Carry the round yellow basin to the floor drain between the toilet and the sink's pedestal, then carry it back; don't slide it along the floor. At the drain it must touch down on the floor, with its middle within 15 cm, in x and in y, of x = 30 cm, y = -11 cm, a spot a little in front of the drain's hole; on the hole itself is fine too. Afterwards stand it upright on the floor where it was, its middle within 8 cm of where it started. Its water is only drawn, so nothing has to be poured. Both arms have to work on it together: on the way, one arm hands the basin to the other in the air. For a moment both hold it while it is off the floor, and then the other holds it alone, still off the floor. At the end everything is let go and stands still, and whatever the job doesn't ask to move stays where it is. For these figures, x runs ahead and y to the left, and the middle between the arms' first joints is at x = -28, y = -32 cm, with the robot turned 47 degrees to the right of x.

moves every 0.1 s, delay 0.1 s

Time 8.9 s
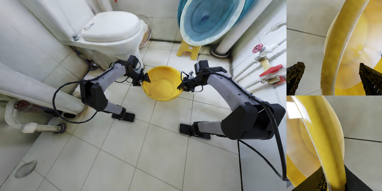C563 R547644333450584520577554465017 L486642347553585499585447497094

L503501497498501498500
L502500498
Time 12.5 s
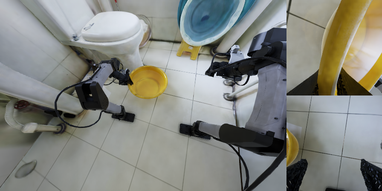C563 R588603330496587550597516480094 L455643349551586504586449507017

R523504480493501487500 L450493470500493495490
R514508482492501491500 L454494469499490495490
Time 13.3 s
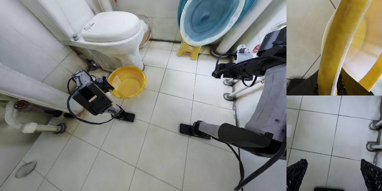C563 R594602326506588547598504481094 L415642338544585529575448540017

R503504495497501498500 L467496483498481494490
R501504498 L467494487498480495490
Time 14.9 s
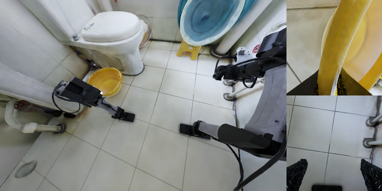C563 R595603324509589545598501480094 L379650336523586545542449575017

L499520497500498498490
L499518496500498498490
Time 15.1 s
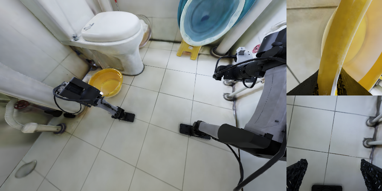C563 R595603324509589545598501480094 L378653336523586545542449575017

L500517496500498497490
L499515495499498498490
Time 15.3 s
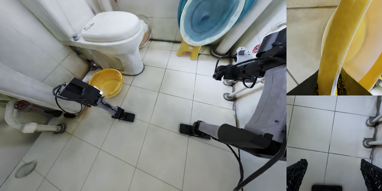C563 R595603324509589545598501480094 L379654337524585547541448575017

L499513495498498498490
L499512494497498498490
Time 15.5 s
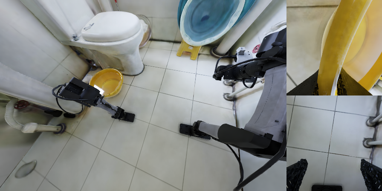C563 R595603324509589545598501480094 L379654337524585548541447574017

L499511493497498498490
L499511493497498498490
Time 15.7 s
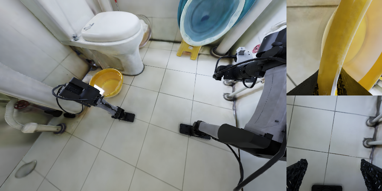C563 R595603324509589545598501480094 L379654337524585548541447574017

L499511493497499498490
L499510494497499499490
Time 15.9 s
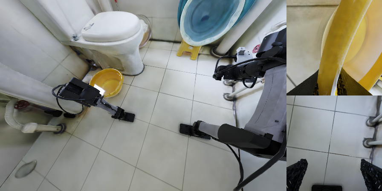C563 R595603324509589545598501480094 L379655337525584548539446574017

L499508494496499500490
L499506494496500501490
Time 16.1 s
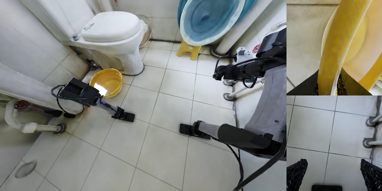C563 R595603324509589545598501480094 L379656337525583549538445574017

L499504494496500501490
L499504494496500501490
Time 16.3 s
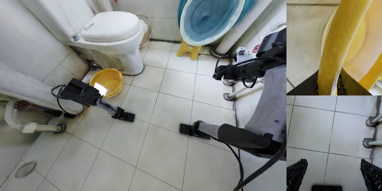C563 R595603324509589545598501480094 L379656337525584549539445574017

L499504495496500500490
L499504495496500501490
L499504495496500501490
L499504495497500501490
L499503495497500500490
L499503495497500500490
L499503496497500500490
L498502496
L498502497
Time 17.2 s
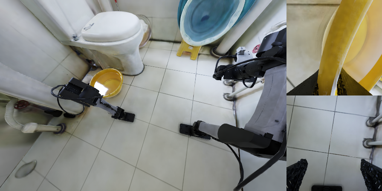C563 R595603324509589545598501480094 L379656337525584548539446574017

L498502497
L498501497
L498501497
L499501497
L499501497
L499501497
L499501497
L499501497
L499501497
L499501497
L499504498
L499506498
L499506498
L499506498
L499506497
L499506497
L500506497
L499506498
L499506497
L500506497
L500506497
L500506497
L500506497
L500506497
L500506497
L500492497
L499479497
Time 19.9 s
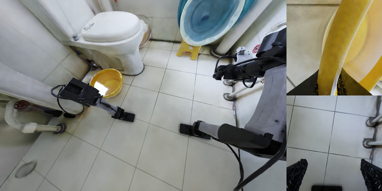C563 R595603324509589545598501480094 L379657336525584548539446575017

L499463498499501500490
L502450500501502499490
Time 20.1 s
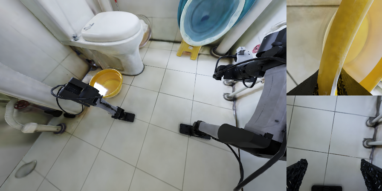C563 R595603324509589545598501480094 L378655335524586545540449576017

L515450503504504498490
L530453507508507495490
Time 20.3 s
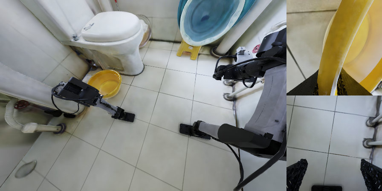C563 R595603324509589545598501480094 L375651333521590539541456580017

L554462509511513493490
L572464510514519493490
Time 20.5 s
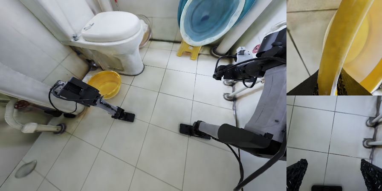C563 R595603324509589545598501480094 L376648330522591534543460581017

L587468512515525492490
L598472516516530489490
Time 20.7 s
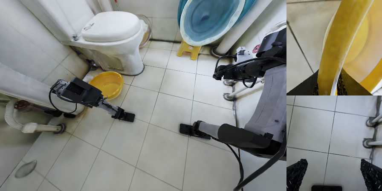C563 R595603324509589545598501480094 L385647328524593530551462577017

L598475521517531487490
L597476522518531486490
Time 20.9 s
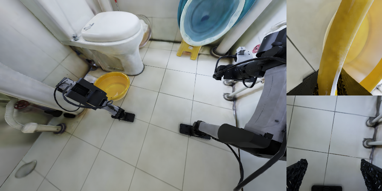C563 R595603324509589545598501480094 L396647328530592524562462568017

L598475522518529486490
L601475520517528485490
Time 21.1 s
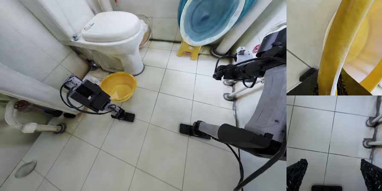C563 R595603324509589545598501480094 L407647330534592519573462557017

L601475517516524484490
L600475514514519482490
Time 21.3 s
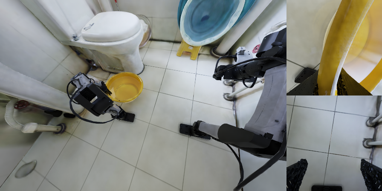C563 R595603324509589545598501480094 L415647331535593515581462546017

L596475511512513480490
L593476510511508479490
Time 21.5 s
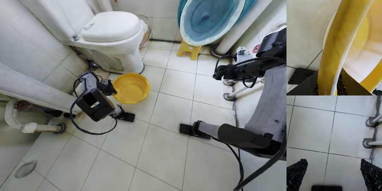C563 R595603324509589545598501480094 L429646331536593509587463532017

L588477507511502479490
L585477503510498478490
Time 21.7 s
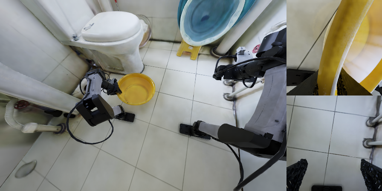C563 R595603324509589545598501480094 L439646332536593508589464526017

L581477500508496478490
L579476499507495478490
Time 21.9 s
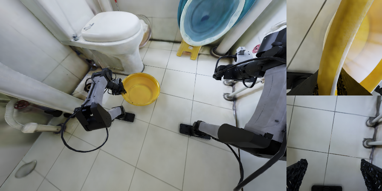C563 R595603324509589545598501480094 L446646331536593509590463525017

L577476498506496478490
L576477497505496478490
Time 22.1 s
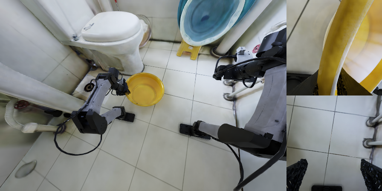C563 R595603324509589545598501480094 L454646330535593511590463525017

L577477495504497478490
L579476494503498478490
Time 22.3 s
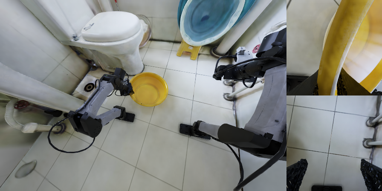C563 R595603324509589545598501480094 L462647329535593513589463525017

L584476491502499478490
L589477490500500479490
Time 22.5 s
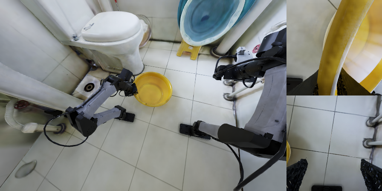C563 R595603324509589545598501480094 L472647328535592516589462525017

L596476489499501479490
L600473487499501480490
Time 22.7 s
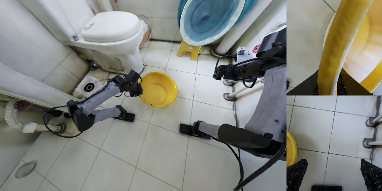C563 R595603324509589545598501480094 L483648327536592517589461524017

L598471485498501481490
L595471483497502481490
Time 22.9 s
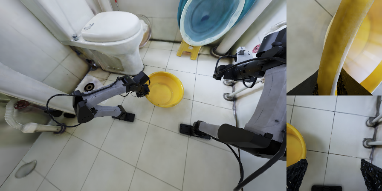C563 R595603324509589545598501480094 L493649327536592518589461524017

L592470482496502481490
L591470480496504482490
